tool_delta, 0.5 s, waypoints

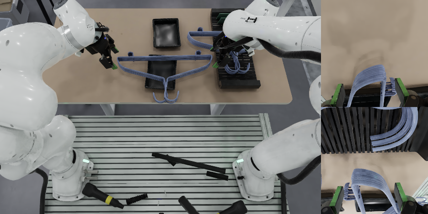R 242 865 641, -38 93 -1, 1 0 -100, 82. L -207 866 634, 38 93 -1, -1 1 100, 82. Camera 945, 0 91 42, 100 0 0

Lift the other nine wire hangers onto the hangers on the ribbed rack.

R501498555500500500501 L500501553499500500499
